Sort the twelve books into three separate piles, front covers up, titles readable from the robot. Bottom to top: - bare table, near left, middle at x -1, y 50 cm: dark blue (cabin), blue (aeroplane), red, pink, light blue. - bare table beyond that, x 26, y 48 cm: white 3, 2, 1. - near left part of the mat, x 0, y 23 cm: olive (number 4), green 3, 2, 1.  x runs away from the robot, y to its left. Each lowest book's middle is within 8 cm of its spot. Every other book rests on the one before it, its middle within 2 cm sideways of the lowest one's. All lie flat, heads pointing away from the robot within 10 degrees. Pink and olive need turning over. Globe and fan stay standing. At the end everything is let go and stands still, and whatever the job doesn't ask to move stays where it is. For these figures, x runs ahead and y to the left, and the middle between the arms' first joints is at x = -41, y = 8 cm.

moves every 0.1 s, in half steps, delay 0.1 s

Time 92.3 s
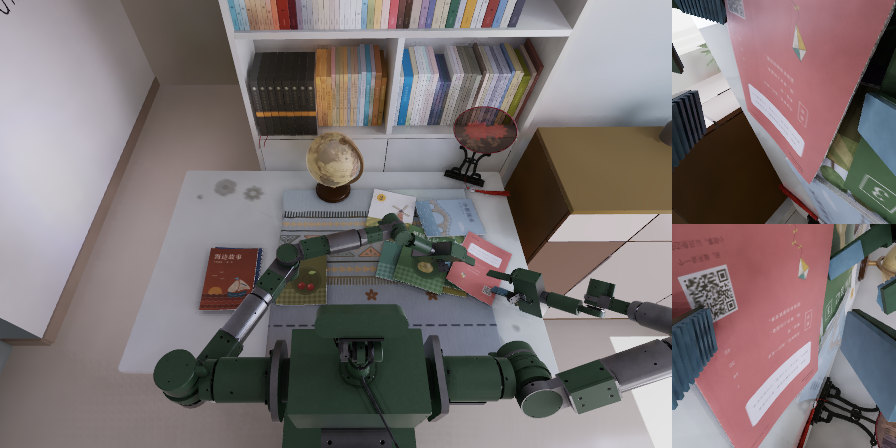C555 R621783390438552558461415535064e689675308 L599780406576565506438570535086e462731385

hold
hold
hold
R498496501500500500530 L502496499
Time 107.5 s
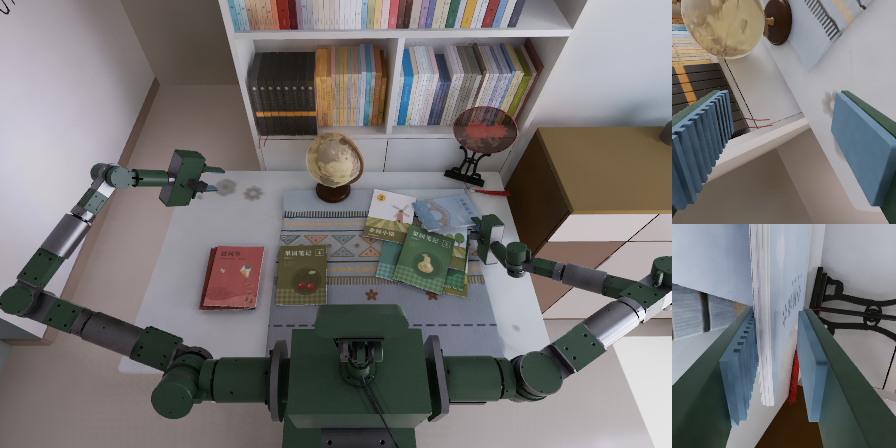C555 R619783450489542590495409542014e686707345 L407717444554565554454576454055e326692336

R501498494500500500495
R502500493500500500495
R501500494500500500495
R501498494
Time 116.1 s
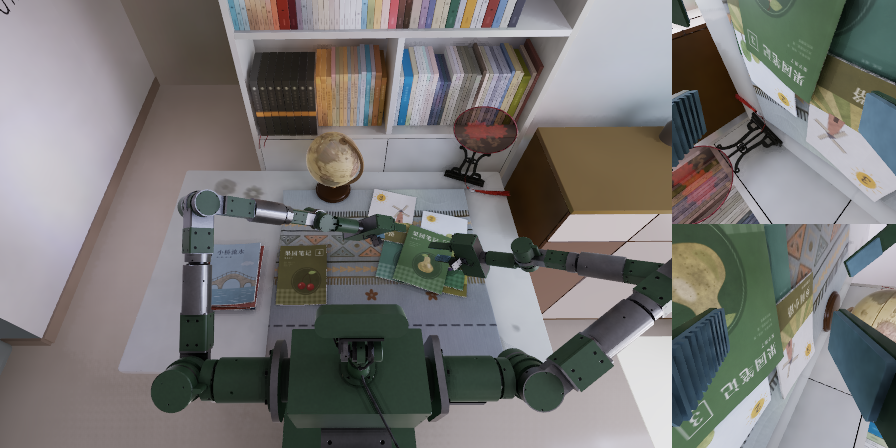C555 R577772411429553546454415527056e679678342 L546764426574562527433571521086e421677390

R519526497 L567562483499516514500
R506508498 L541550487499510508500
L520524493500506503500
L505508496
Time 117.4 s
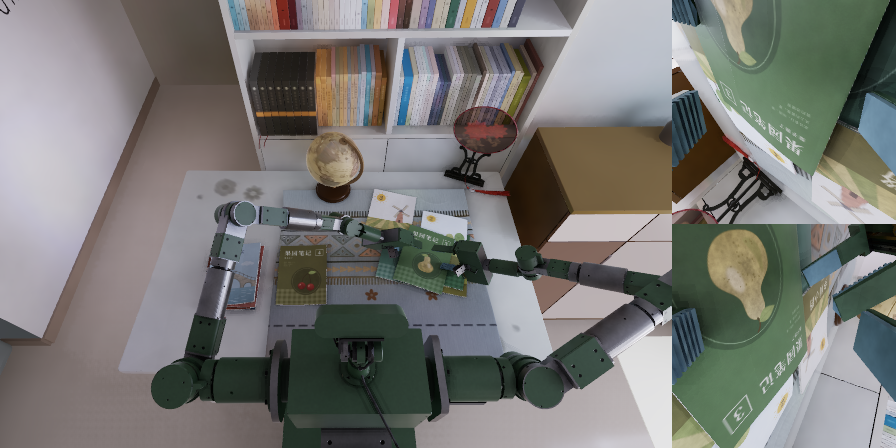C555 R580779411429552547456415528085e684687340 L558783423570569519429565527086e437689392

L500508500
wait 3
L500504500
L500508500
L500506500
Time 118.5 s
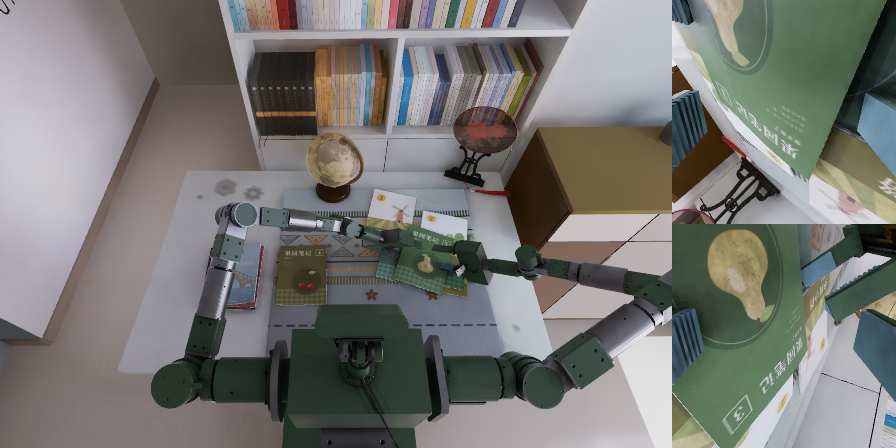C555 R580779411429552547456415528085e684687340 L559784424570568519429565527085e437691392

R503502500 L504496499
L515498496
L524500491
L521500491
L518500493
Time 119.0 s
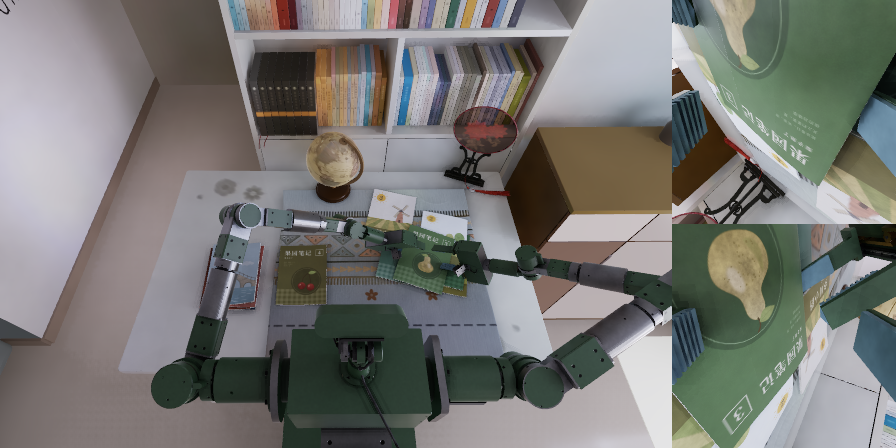C555 R580779411429552547456415528085e684687340 L562784423570568520429565528085e440691392

L512498495497498497500
L503496497496498493500
L502496499496500493500
L502496499496500493500
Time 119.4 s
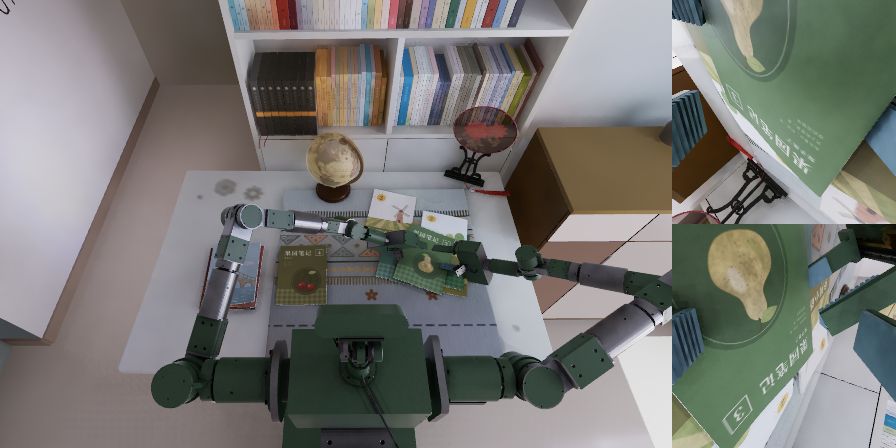C555 R580779411429552547456415528085e684687339 L563783423572567519431567527086e440693392

L499494498494498490500
L498492501493498485500
L498494501494500484500
L497494500493500485500
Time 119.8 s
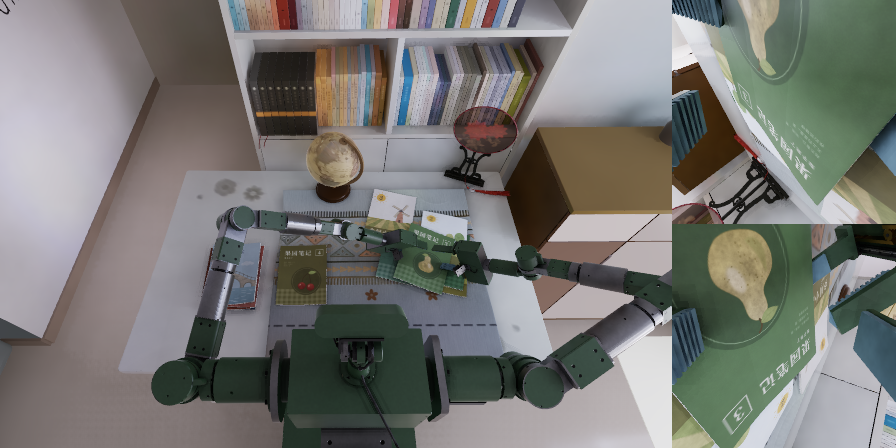C555 R580779411429552547456415528085e684687339 L563782422577561516437574524086e433700395

L498494501493500485500
L498494501494500484500
L497494500493498485500
L497494500493498485500
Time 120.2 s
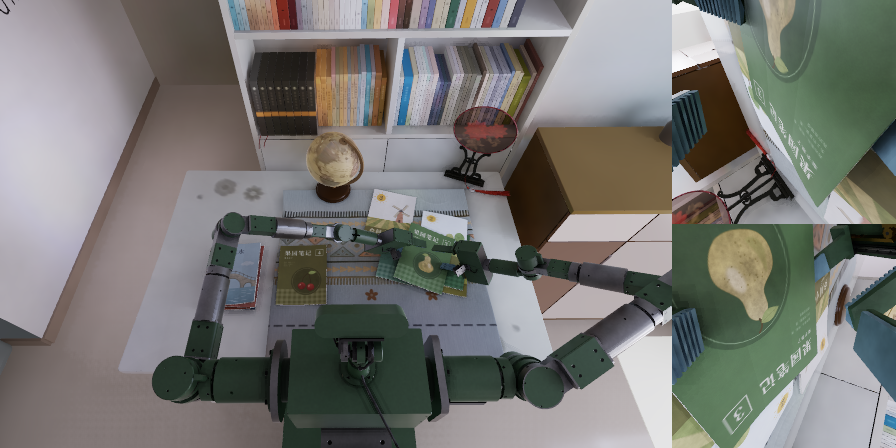C555 R580779411429552547456415528085e684687339 L563781421584552514446581521086e424713398

L500490500492500481500
L503490500489500475500
L509494498492498481500
L512498493494498490500
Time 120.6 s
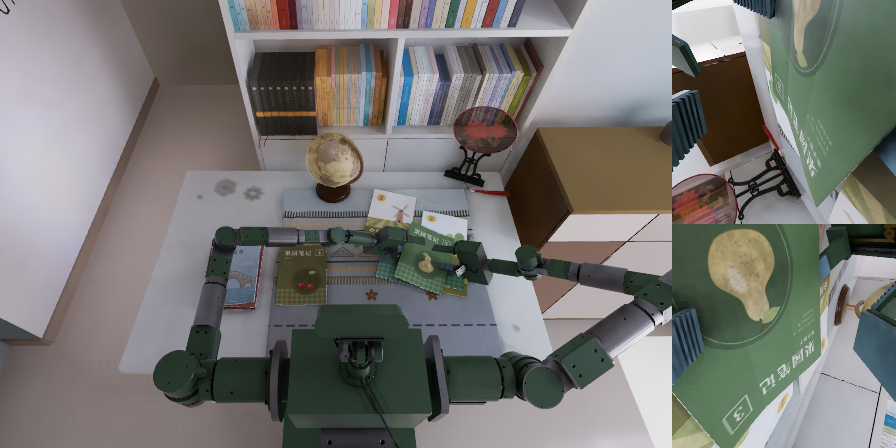C555 R580779411429552547456415528085e684687339 L563778422591540511459590516086e417730398

L516496492
L518498493
R500494500500500500469 L510500497500500500460
R500486500500500500469 L503500500500500500460
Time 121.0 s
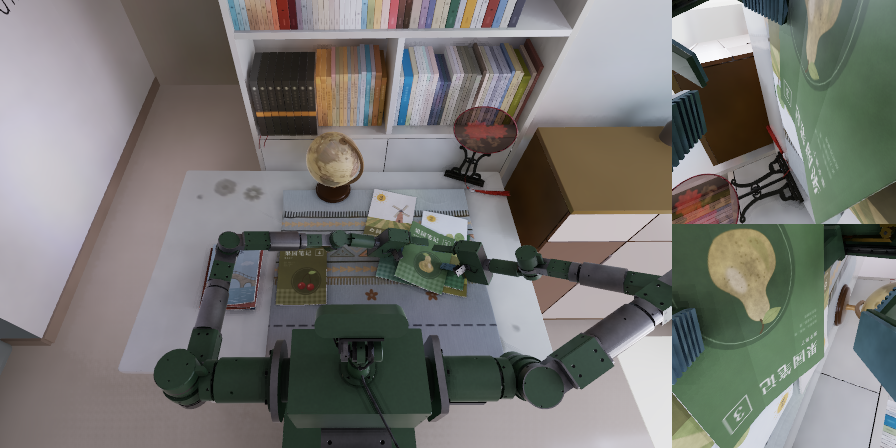C555 R580779411429552547456415528077e684686339 L566778420592537511461591515078e418734397

R503482500500500500485 L500502500500500500460
R503482500 L498502501500500500460
R514478491 L498502501500500500462
R527476483 L498502501499500498480
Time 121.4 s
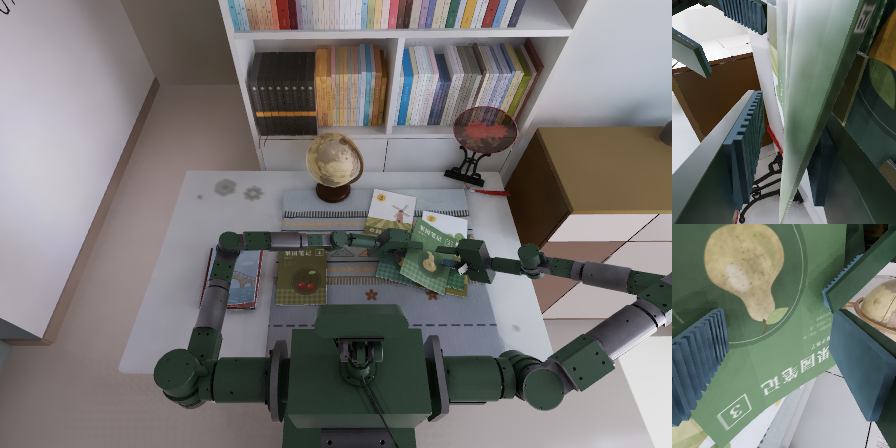C555 R582776411429553547456415528057e684683337 L566778420592537511461591515012e418735397

R533474480
R535474479 L499502498
R531476482 L497502500
R528478484
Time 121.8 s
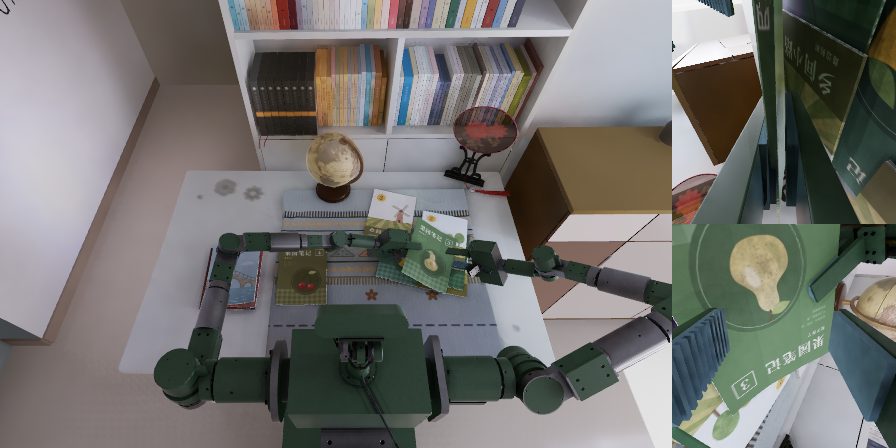C555 R589771406429553547456415529056e686679327 L566778420592537511462591515004e418736397

R516486492
R504494499
hold
hold
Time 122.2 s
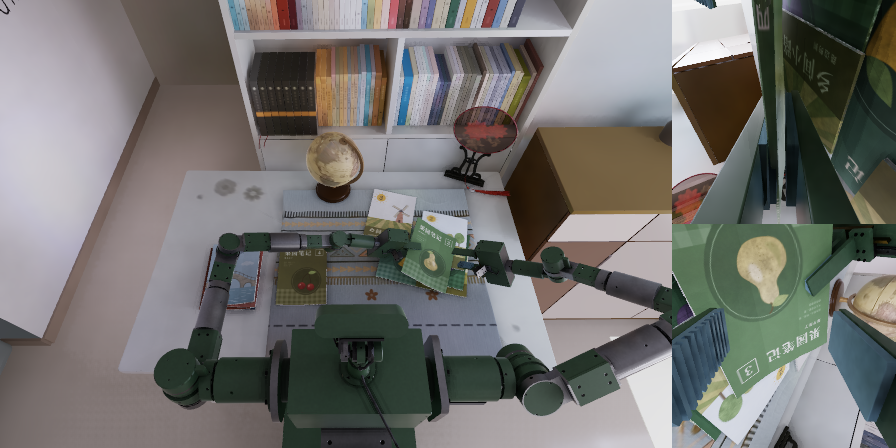C555 R592769404430553547456415529056e687678322 L566778421592537511462591515004e417735397

L487476500
L475450498
L452420498
L434402495501498502498
L404428491502492506498e414382496
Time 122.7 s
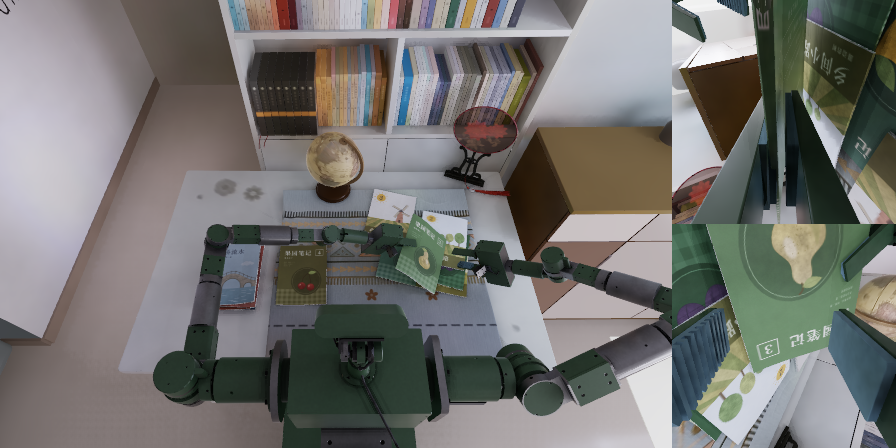C555 R592769404430553547456415529056e687678322 L559767418592537510462591514004e409724398

L380458488504488507498
L369478487504486507498
L368490485504486507498
L369496487502486509498
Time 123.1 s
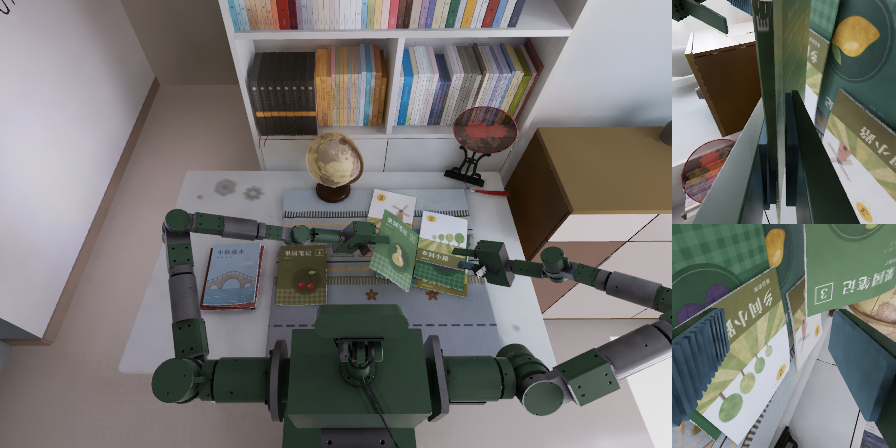C555 R592769404430553547456415529056e687678322 L533759415589542518456589512004e389703394

L369496487502486509498
L368494485502486509498
L367492484504486507498
L368494485504484507498
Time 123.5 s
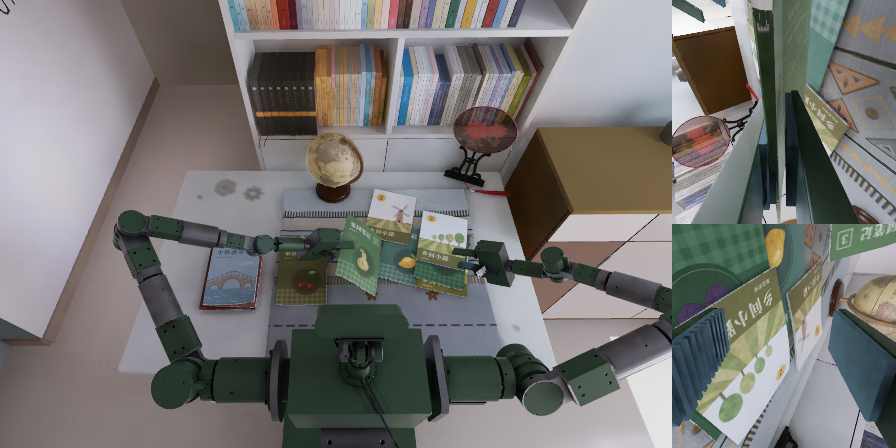C555 R592769404430553547456415529056e687678322 L501759410583548529448585507004e365689381

L369494484502484509498
L372496484502486509498
L372498484504486507498
L409524490503490503498
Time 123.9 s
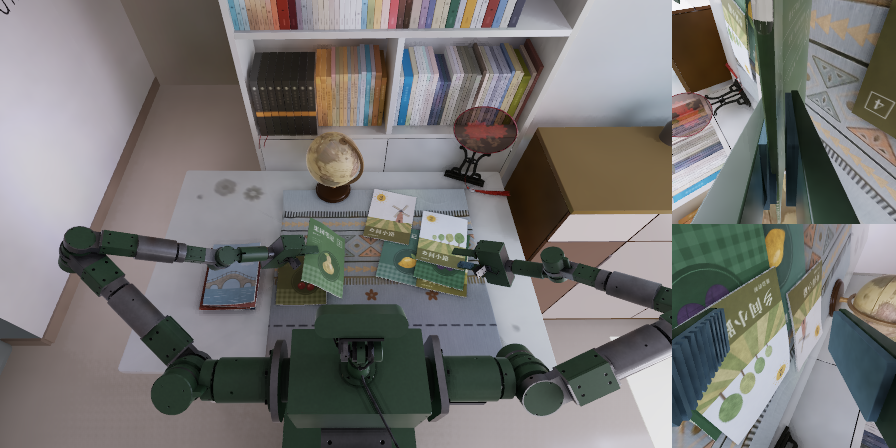C555 R592769404430553547456415529056e687678322 L473759406576553539442581503004e347685365

L446552495501494502498
L466560497
L477556498
L476546499
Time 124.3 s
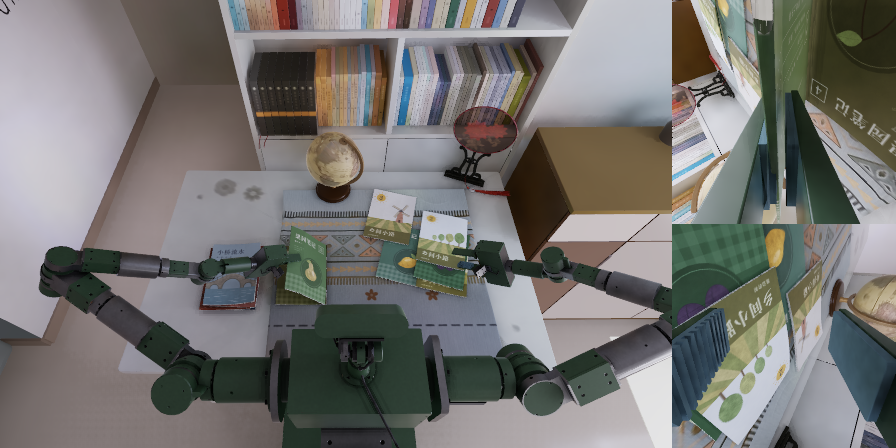C555 R592769404430553547456415529056e687678322 L465769405574553540441581502004e338691358

L472538500
L487520500500500500540
L502506499500500500540
L506502501500500500540
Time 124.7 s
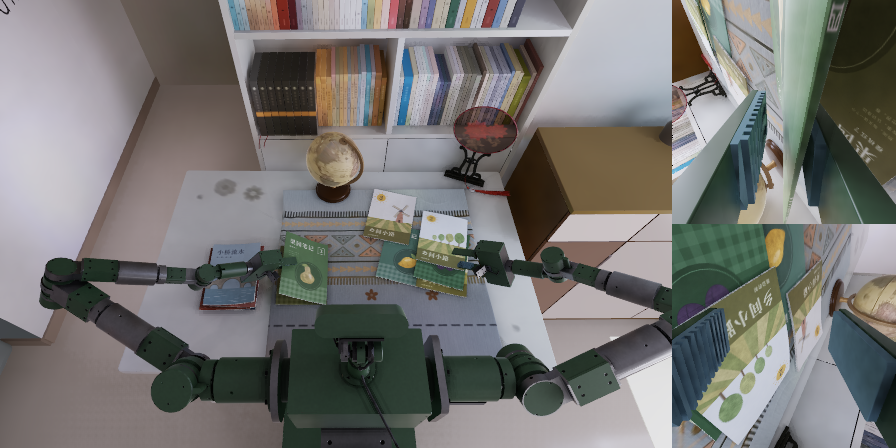C555 R592769404430553547456415529056e687678322 L461775405574553541441581502027e334699356

L506500501500500500540
L506500501500500500532
L506500501500500500514
hold
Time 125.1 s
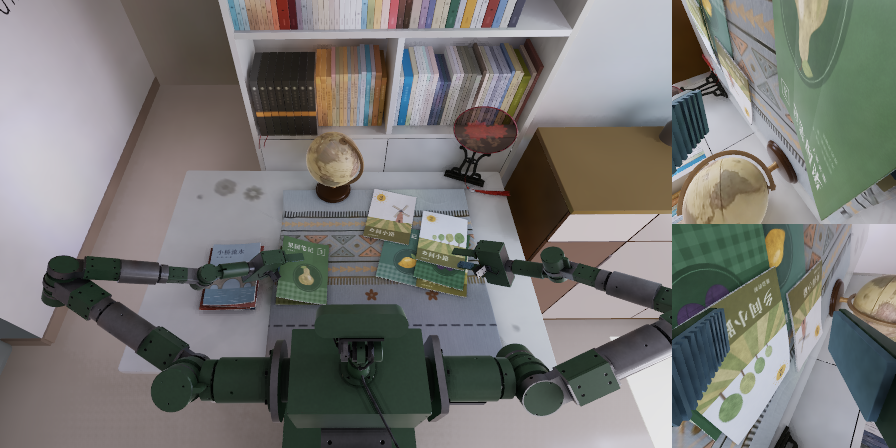C555 R592769404430553547456415529056e687678322 L462775405574553541441581502085e335698357

hold
hold
hold
R496474514502508499530 L474502501499500511500
R492450530502518499530 L448504500501500523500
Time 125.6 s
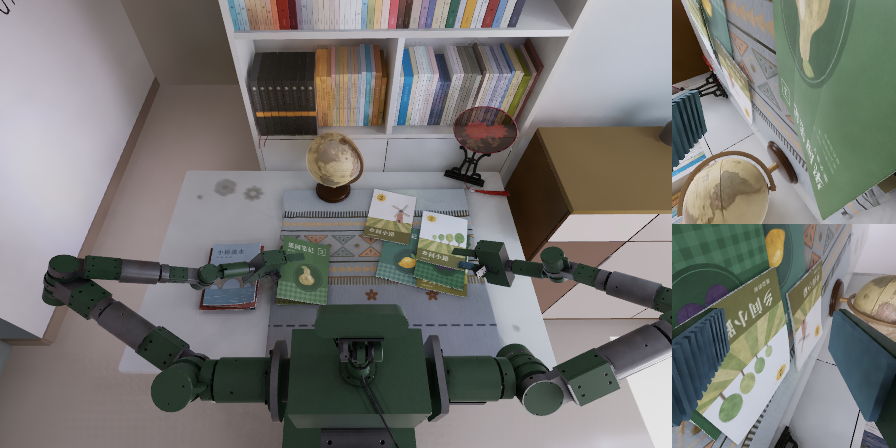C555 R592768405430553548456415530064e686676323 L461776405573554541440580502086e336696357

R479450572506532498515 L433500504503500529500
R468460608507544496500 L426500505503500531500
R462490620507546496500 L438466507504500523500
R459512625509546495500e418506652 L454434507502500514500
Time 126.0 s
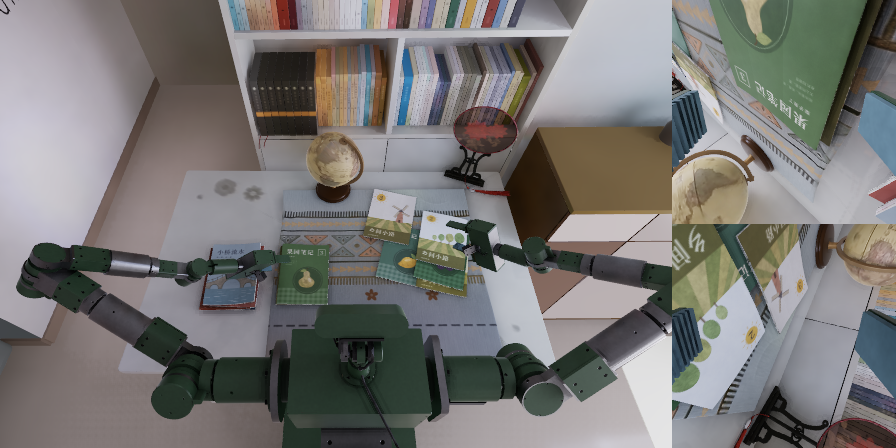C555 R587758423447550568464414536086e674665336 L447776405561568541425566502086e341676353

R452522623503544495500e398512653 L503422529504500507500
R453526622499544496500 L547416550508502504500
R449524620495542494500 L578456565508504504500
R445522619492538494500 L597494578508504504500
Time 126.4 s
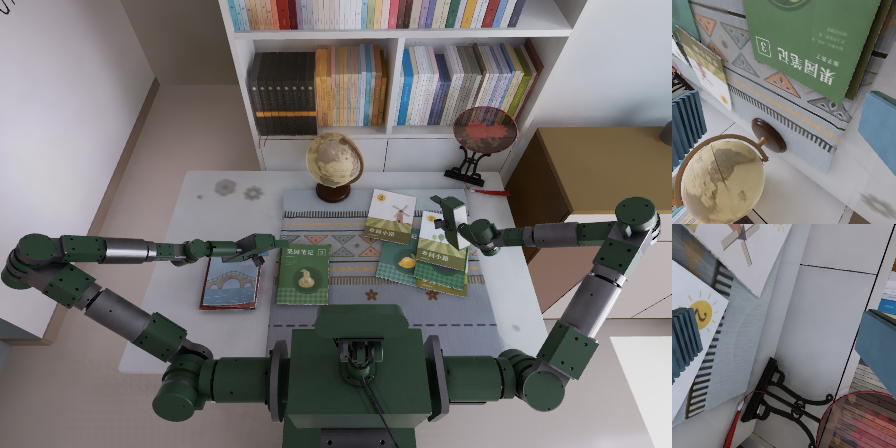C555 R578762451476551583476414545086e650665366 L451761413558569543422562505086e351660350

R445518619487536497500 L604514578507504505500
R447516620483536501500 L604516578507504505500
R447518617478536505500 L604516578505504503500
R447518617478536508500e397560555 L604516578505504503500
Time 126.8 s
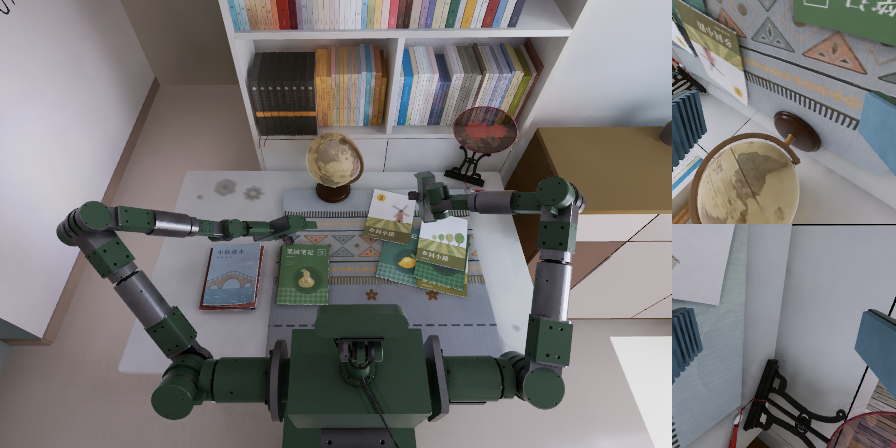C555 R566765481502561579492421561087e616669384 L475762433557568546420559511086e376659370

R452534608479536509500e414594559 L605514579507504505500
R459556597479536512500 L605514579507504505500
R469562560485526510500 L604516578507504505500
R482558528490516506500 L604518578507504505500
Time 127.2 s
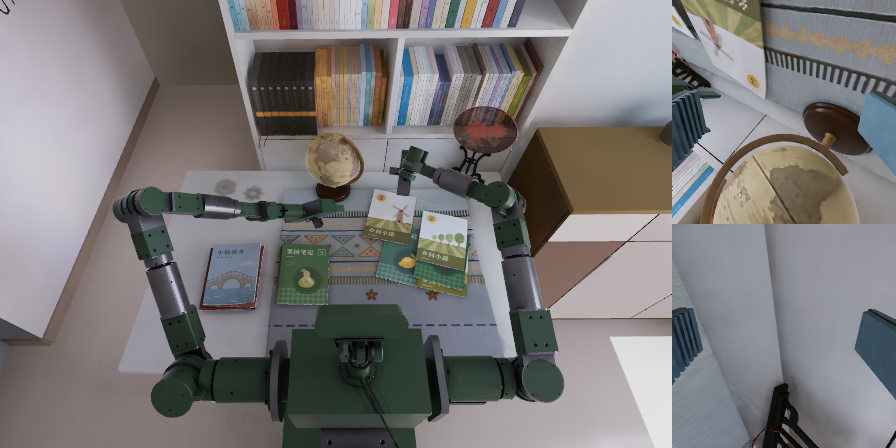C555 R558773501515572568515430570087e599685394 L497764452556567549418556516086e399664382

R491534511494506502500 L595538570505504503500
R497510503 L585556564505502503500
L556560539
L531554516503502503500
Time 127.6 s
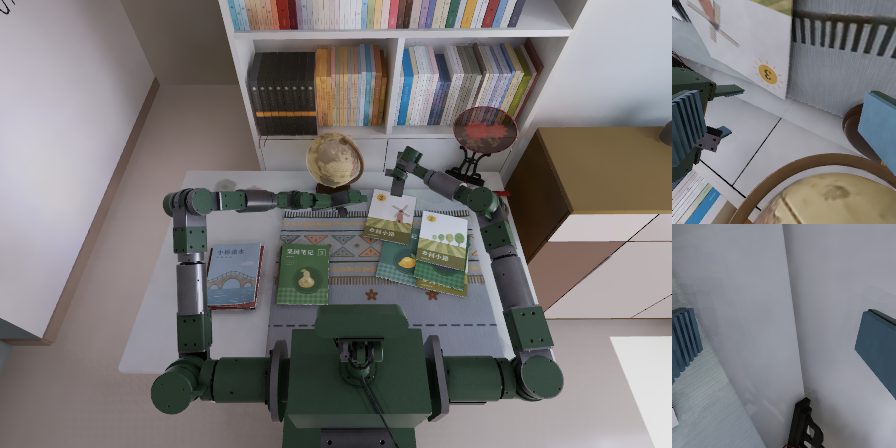C555 R558779503517574565517433572087e594693396 L514771464555567550418554519086e416673389

L512530508
L503508500
hold
hold
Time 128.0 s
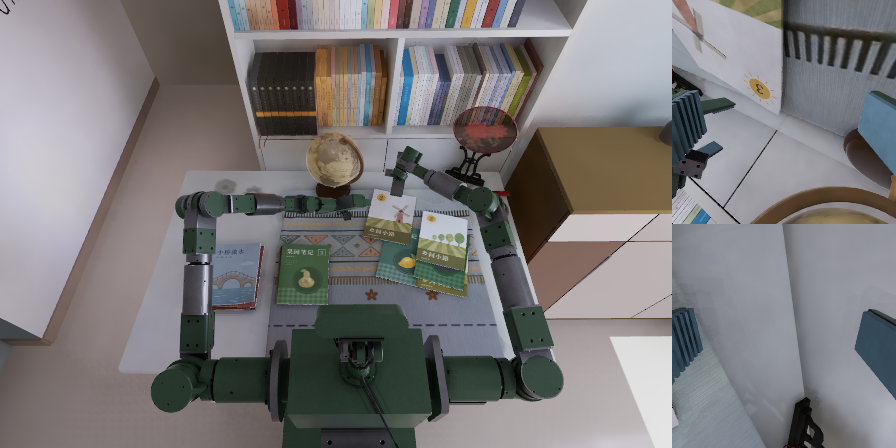C555 R558779503517574565517433572087e594693396 L516778466554567550417553519086e420679391

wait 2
R499520496
R499540493
R498534494
R500524497
R500510500
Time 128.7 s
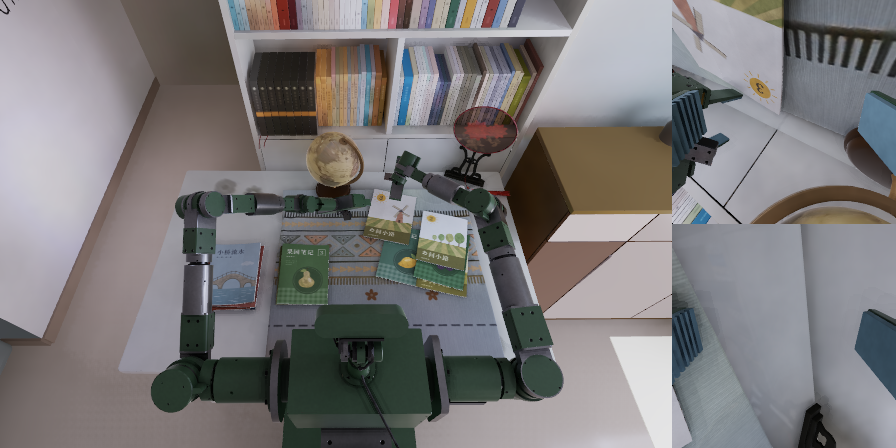C555 R557784502517574565518433572087e594695396 L516778466554567550417553519086e420679391

hold
hold
hold
R500502500
R500506500
R500504500
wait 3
R500502500
R500506500
hold
hold
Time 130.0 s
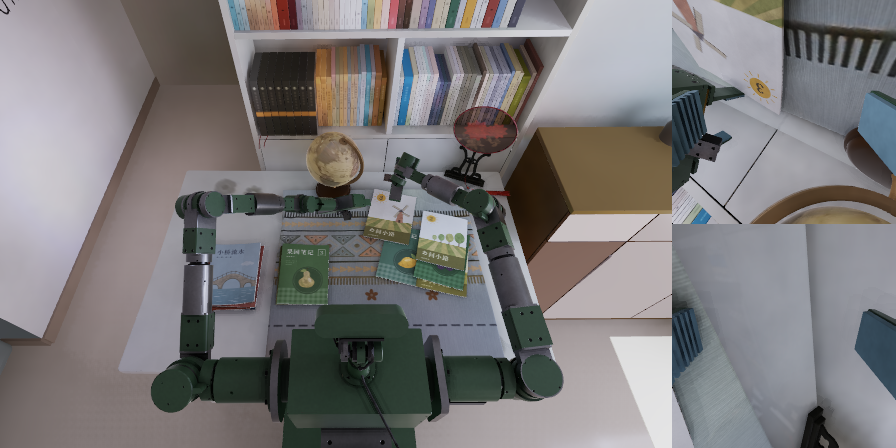C555 R557785502517574565518432572086e593695397 L516778466554567550417553519086e420679391

hold
hold
R500504500
R500506500
R500504500
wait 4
R498502488
R495504478
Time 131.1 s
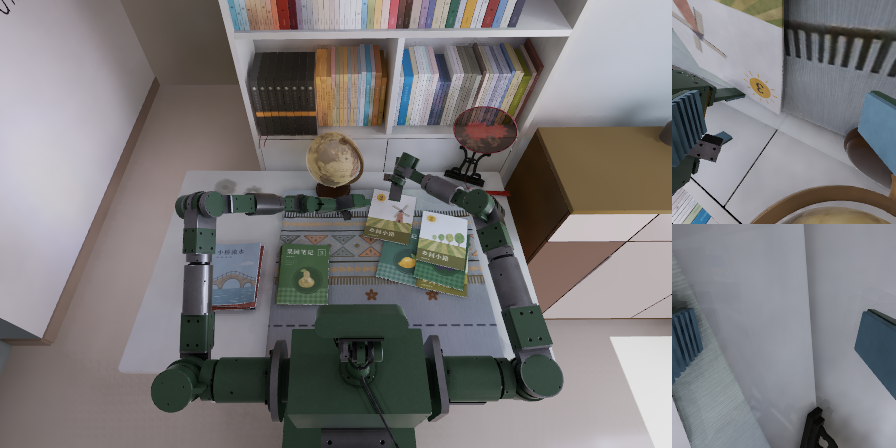C555 R557785502517573566517432571086e593695397 L516778466554567550417553519086e420679391

R493502470
R492502462
R491502458
R488502455
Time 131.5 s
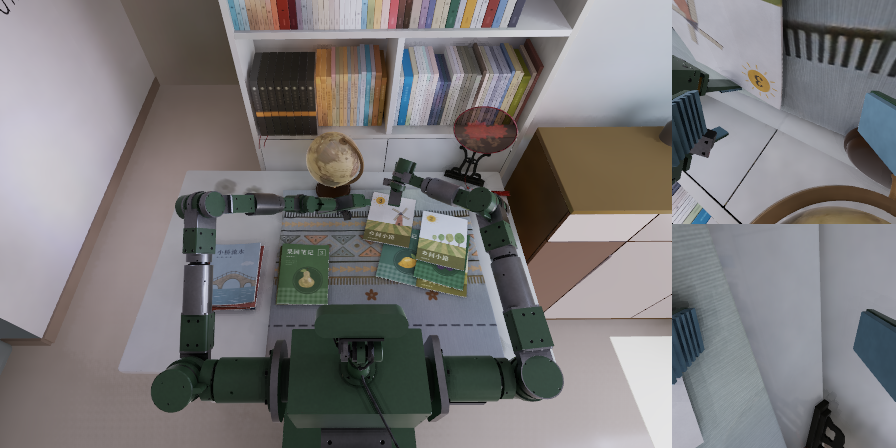C555 R555785496517573567517431571085e594691395 L516778466554567550417553519086e420679391

R487502453
R489502452
R490502456
R492502462
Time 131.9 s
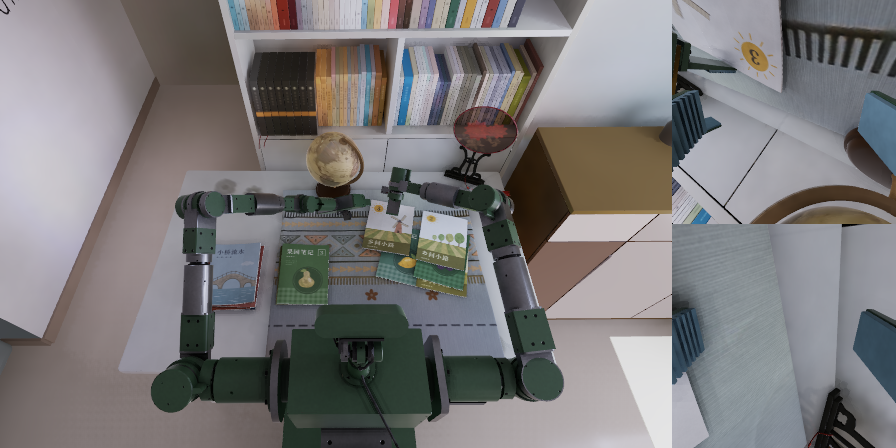C555 R553785487517573567517431571085e594685394 L516778466554567550417553519086e420679391

R495502478
R496502493
R501494504
R503486513
